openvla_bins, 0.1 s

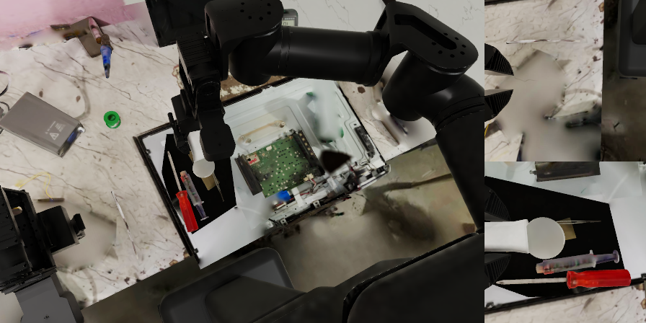R -98 -37 677, -13 46 88, -93 25 -27, 37. L -293 124 521, -24 21 95, -88 36 -31, 16. Camera 713, 21 -28 -94

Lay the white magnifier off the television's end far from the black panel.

144 122 125 127 137 150 0 128 128 128 128 128 128 47
